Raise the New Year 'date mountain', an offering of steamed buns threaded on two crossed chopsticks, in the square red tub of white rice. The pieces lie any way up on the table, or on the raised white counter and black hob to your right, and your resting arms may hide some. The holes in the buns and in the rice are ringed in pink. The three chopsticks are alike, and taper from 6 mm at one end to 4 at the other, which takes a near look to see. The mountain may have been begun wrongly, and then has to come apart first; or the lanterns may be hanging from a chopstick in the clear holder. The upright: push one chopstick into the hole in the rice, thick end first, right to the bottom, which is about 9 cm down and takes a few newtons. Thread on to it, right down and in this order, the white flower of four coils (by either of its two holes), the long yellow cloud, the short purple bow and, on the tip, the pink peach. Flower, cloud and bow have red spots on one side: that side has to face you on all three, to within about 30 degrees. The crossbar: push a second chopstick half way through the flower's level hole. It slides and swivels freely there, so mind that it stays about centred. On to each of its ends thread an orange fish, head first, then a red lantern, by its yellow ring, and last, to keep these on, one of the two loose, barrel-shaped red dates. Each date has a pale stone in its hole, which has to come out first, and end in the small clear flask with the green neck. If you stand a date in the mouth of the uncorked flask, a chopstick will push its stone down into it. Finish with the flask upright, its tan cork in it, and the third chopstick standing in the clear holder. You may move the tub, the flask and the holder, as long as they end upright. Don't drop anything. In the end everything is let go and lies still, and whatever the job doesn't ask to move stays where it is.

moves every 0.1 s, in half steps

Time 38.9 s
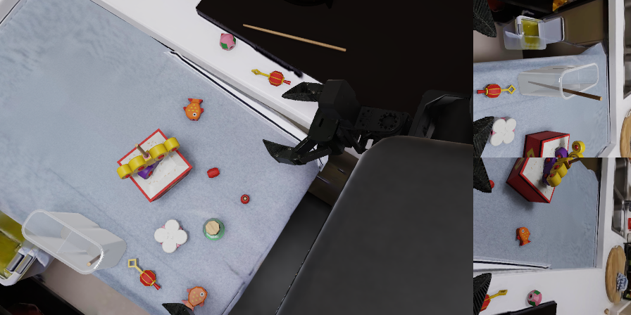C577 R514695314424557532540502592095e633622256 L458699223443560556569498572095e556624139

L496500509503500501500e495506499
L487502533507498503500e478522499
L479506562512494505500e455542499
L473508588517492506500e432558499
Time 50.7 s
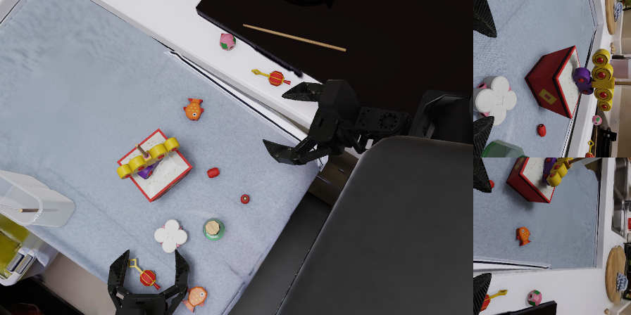C577 R514695314424557532540502592095e633622256 L461726257502541591600501497095e501647146

L556524462493522497500e506494490
L532512476497514499500e502498496
L512506488e500500500
L503502498
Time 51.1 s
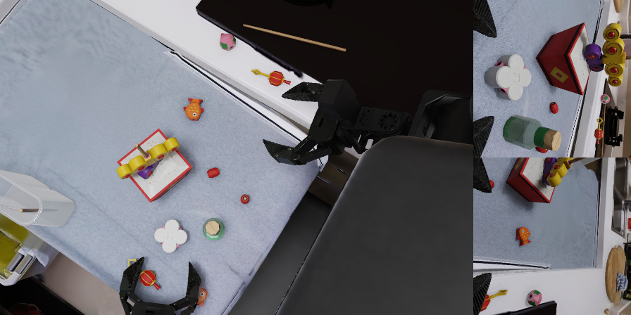C577 R514695314424557532540502592095e633622256 L466728253510542590599500489095e502647145

hold
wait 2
L502504508
L501506518
L503512536
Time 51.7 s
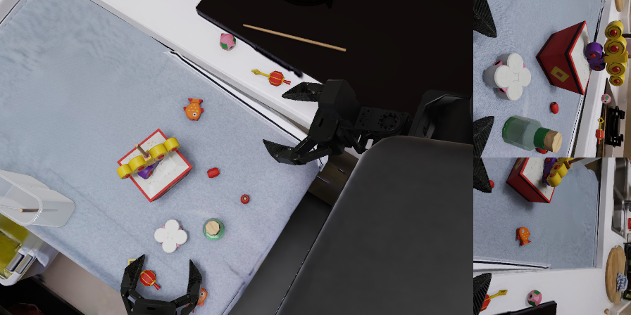C577 R514695314424557532540502592095e633622256 L467729255510543590599500488095e502648147

L503516545501498502500
L504514542
L504512535
L500508523
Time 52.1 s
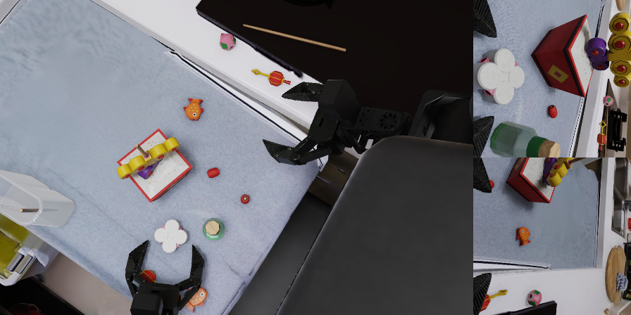C577 R514695314424557532540502592095e633622256 L468732263509542590599501489095e502651152

L500506516
L500504507
hold
hold
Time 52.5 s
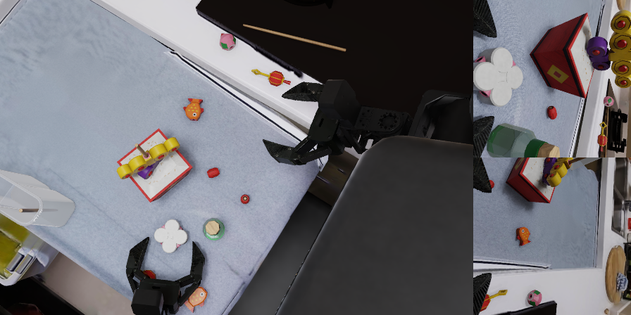C577 R514695314424557532540502592095e633622256 L468733264509542590599501489095e502651154

hold
L499498503500500500460
L501500502500500500460
L500498500500500500460
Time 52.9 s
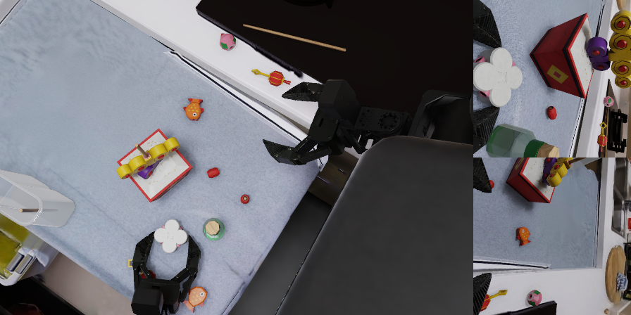C577 R514695314424557532540502592095e633622256 L468733264509542590599501489073e502651154

L500500500500500500460
L500500500500500500460
L500500500500500500460
L500500500500500500460
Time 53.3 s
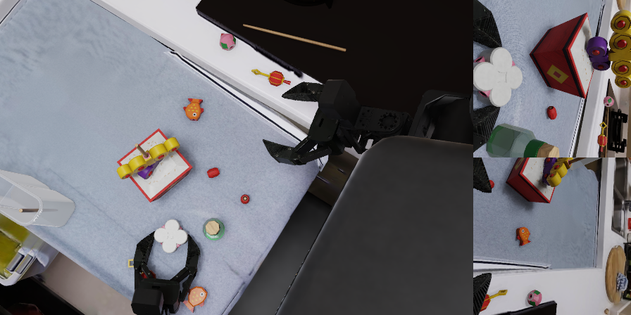C577 R514695314424557532540502592095e633622256 L468733264509542590599501489071e502651153

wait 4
L500486500
L500472500
L498454501
L497448499502500499490
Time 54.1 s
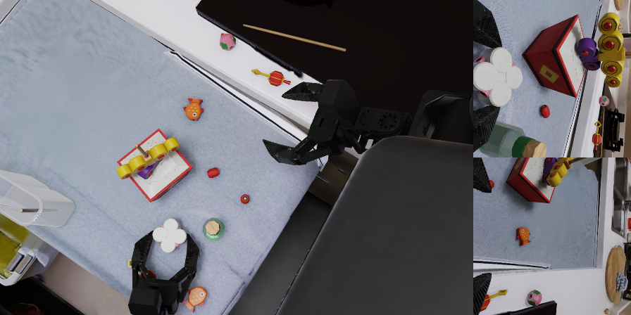C577 R514695314424557532540502592095e633622256 L468727264510543590599500489071e503650150

L495456499501496490490
L492470498500492481490
L486474499498486466490
L480474498497482455490
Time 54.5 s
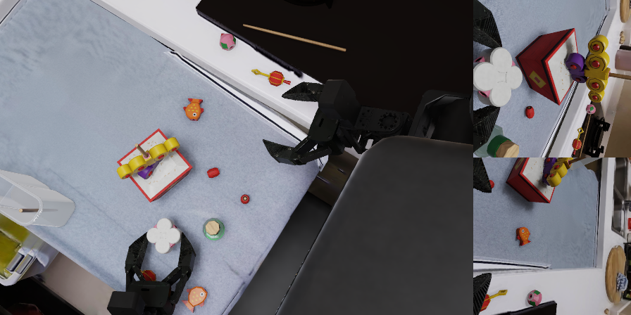C577 R514695314424557532540502592095e633622256 L466721264511542590598480498071e503648147

L474470499494482448490
L472470500493480441490
L469468502493480441490
L470468504492482440490
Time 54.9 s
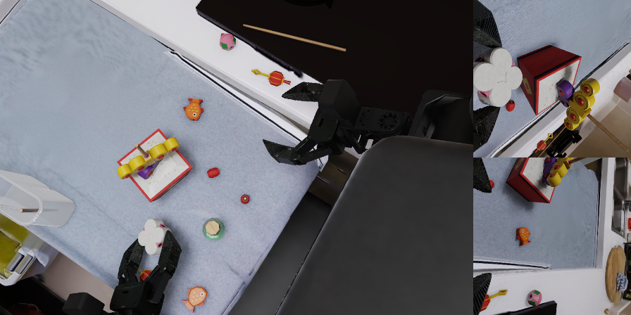C577 R514695314424557532540502592095e633622256 L462717263517541589578439513071e500648149

L473470505488486440490
L472472507486488441490
L476478510481490441490
L481482511477492442490
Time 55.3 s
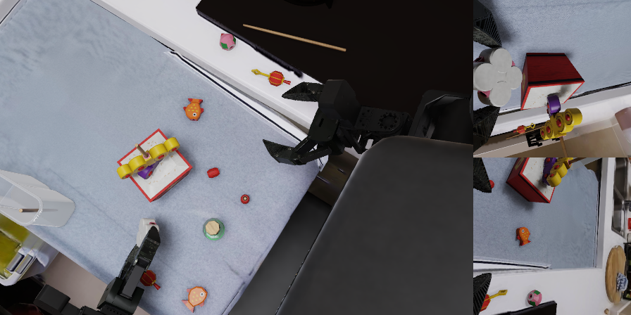C577 R514695314424557532540502592095e633622256 L460713263530544585542414529071e490650159

L486484515474494448490
L491486517475496454490
L503492521473498463490
L511498522469498467490e445484561
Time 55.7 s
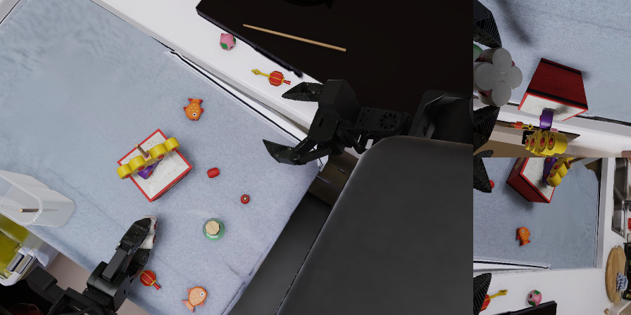C577 R514695314424557532540502592095e633622256 L462713266543550575514414549071e481651175

L522506524463500473490
L535528516450502479490
L555532523443500487490
L567538527436498494490
